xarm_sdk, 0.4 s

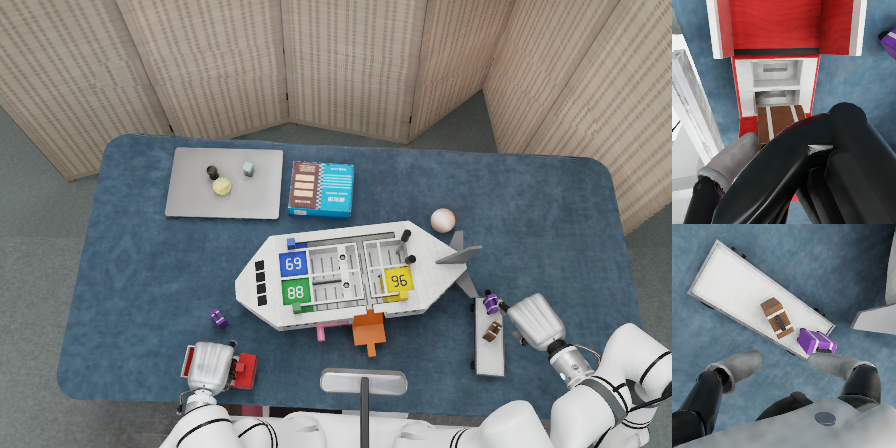R 277 -340 140, 15 17 -97, 83 52 22, 39, tips 2 95 126, -7 129 147, -14 80 85, -30 80 74, -46 82 67. L 172 283 78, 11 -29 -95, 99 -7 14, 37, tips 9 93 127, 27 126 146, 22 86 74, 40 82 70, 57 84 61. Camera -16 50 1337, 40 0 -92, 3 -100 1
right.set_servo_cartesian([276.6, -339.6, 139.7, 167.3, -3.8, 122.9])
right.set_gripper_position(335)
right.move_thumb(2.4, 94.9, 126.1)
right.move_index(-7.4, 129.4, 146.9)
right.move_middle(-13.5, 80.4, 85.3)
right.move_ring(-29.9, 80.4, 74.1)
right.move_little(-46.5, 82.0, 66.7)
left.set_servo_cartesian([171.7, 282.8, 78.1, 171.8, 16.3, 83.4])
left.set_gripper_position(332)
left.move_thumb(8.8, 93.1, 126.5)
left.move_index(27.3, 126.0, 145.8)
left.move_middle(21.6, 86.2, 73.6)
left.move_ring(40.3, 81.8, 69.6)
left.move_little(56.8, 83.6, 61.4)

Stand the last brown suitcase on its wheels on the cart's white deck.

right.set_servo_cartesian([293.0, -253.9, 197.9, 175.4, -15.9, 130.8])
right.set_gripper_position(515)
right.move_thumb(2.1, 91.0, 130.8)
right.move_index(-7.1, 135.8, 147.6)
left.set_servo_cartesian([179.7, 269.3, 176.8, 165.3, 10.4, 72.3])
left.set_gripper_position(0)
left.move_index(27.3, 125.7, 145.7)
left.move_ring(40.4, 81.7, 69.7)
left.move_little(56.8, 83.6, 61.5)
